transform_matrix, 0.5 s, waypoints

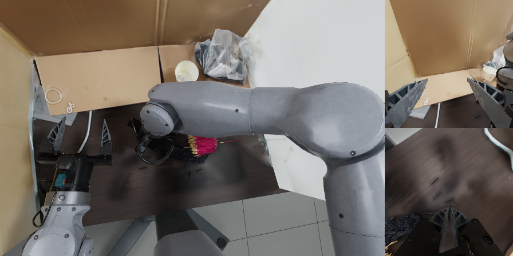R 295 74 26, -26 23 -94, 64 77 1, 3. L 351 202 196, 95 -13 -29, -14 -99 -1, 83. Camera 271 68 713, 9 -22 -97, -10 -97 21
right matrix: -0.719 0.643 -0.262 0.295 0.602 0.766 0.228 0.074 0.347 0.007 -0.938 0.026; gripper: 0.003
left matrix: 0.282 -0.137 0.950 0.351 -0.046 -0.991 -0.130 0.202 0.958 -0.007 -0.286 0.196; gripper: 0.083

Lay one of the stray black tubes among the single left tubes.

right matrix: -0.721 0.642 -0.263 0.295 0.601 0.767 0.225 0.075 0.346 0.004 -0.938 0.014; gripper: 0.000
